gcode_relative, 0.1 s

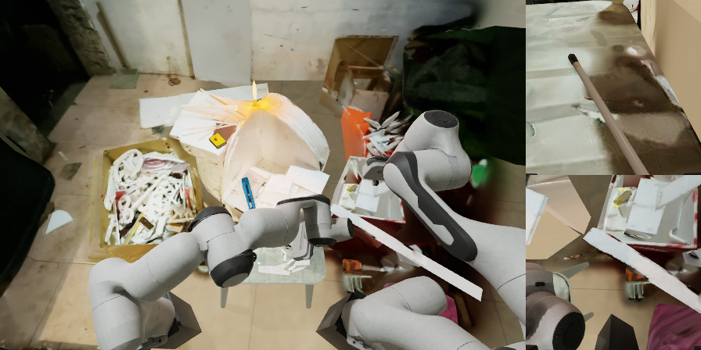R 339 -403 416, -1 0 -100, -9 -100 0, 78. L 308 -126 18, 12 71 -70, 98 -18 -1, 72. Camera -103 -10 1154, 53 0 -85, 1 -100 1

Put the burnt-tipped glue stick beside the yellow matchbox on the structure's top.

T2 G91 G1 X0.0 Y-0.4 Z-0.1 A0.2 B-0.1 C0.0 S72.8
